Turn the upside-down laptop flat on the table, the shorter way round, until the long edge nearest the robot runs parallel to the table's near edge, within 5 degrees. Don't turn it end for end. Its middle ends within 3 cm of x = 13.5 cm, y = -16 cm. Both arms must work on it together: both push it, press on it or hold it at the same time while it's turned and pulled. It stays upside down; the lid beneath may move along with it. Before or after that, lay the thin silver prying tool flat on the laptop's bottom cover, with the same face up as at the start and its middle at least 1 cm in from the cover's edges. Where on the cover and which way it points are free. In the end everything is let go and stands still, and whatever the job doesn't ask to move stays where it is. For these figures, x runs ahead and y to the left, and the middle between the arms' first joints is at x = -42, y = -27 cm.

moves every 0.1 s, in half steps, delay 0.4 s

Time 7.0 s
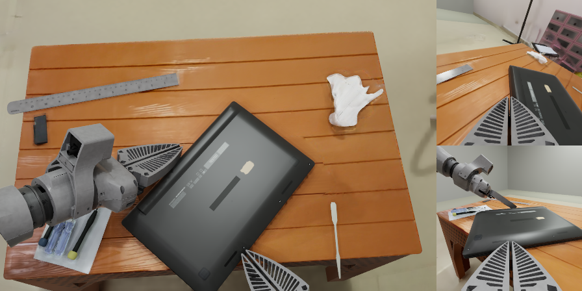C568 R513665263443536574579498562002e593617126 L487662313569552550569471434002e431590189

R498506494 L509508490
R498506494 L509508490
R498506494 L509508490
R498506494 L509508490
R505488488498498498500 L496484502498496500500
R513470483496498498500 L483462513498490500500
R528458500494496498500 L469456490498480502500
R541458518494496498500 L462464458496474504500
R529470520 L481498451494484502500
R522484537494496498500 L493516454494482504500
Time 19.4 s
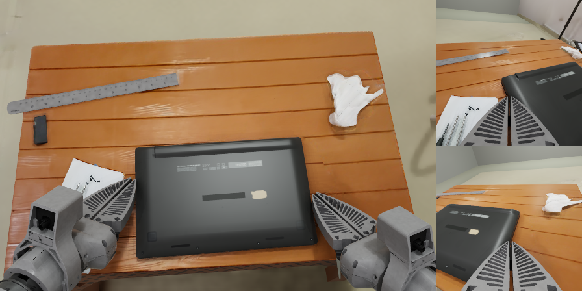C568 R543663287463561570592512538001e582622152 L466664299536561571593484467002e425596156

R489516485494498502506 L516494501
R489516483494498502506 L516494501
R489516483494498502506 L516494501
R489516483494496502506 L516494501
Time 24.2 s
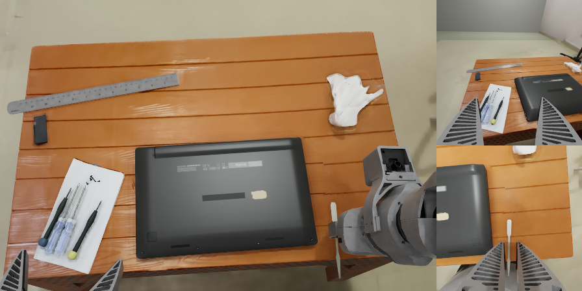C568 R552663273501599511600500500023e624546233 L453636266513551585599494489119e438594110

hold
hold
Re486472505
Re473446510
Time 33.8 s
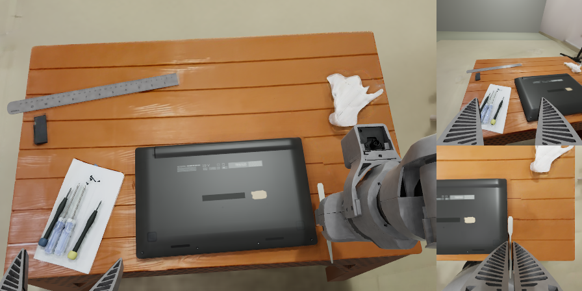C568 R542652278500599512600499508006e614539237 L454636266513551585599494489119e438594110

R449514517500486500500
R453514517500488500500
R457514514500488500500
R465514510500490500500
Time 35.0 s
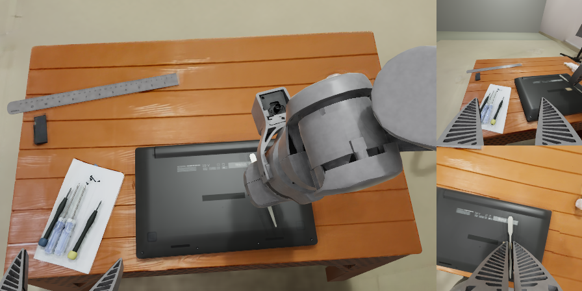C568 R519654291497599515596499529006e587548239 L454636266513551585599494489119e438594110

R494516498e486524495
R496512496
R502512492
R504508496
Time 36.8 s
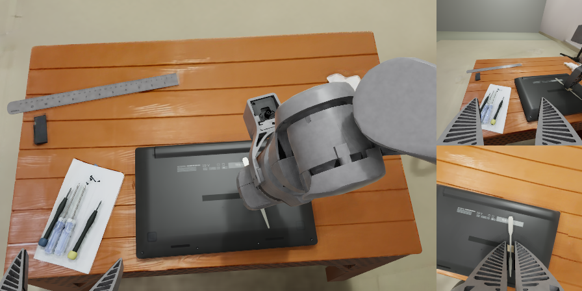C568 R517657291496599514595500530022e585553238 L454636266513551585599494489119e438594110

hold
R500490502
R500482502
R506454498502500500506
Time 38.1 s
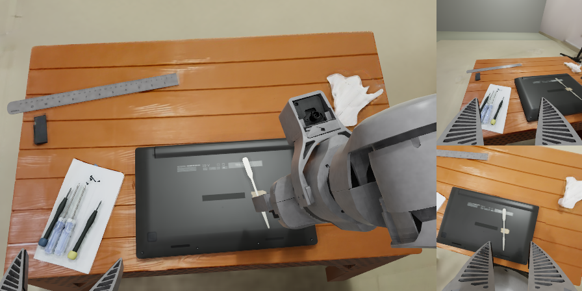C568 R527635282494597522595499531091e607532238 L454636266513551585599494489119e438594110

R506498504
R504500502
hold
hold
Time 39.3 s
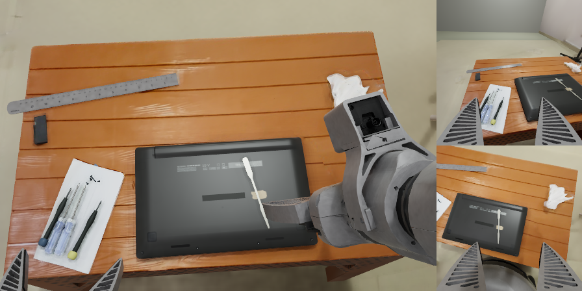C568 R531626280492596527595499530119e615522234 L454636266513551585599494489119e438594110

hold
hold
hold
hold
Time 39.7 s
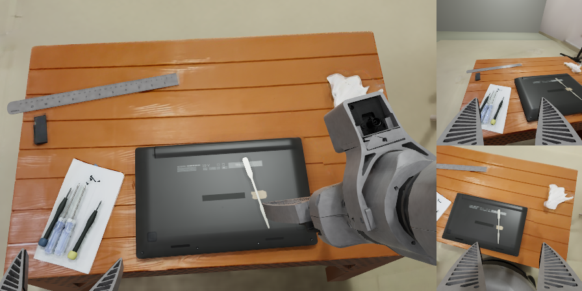C568 R531626280492596527595499530119e615522234 L454636266513551585599494489119e438594110

hold
hold
hold
hold
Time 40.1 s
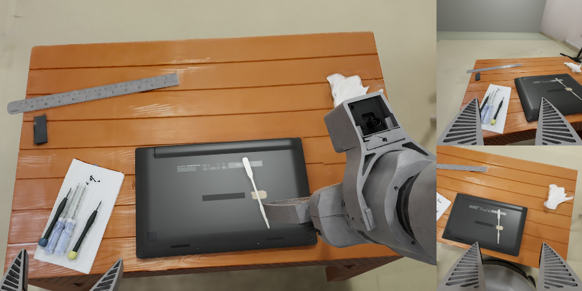C568 R531626280492596527595499530119e615522234 L454636266513551585599494489119e438594110

done
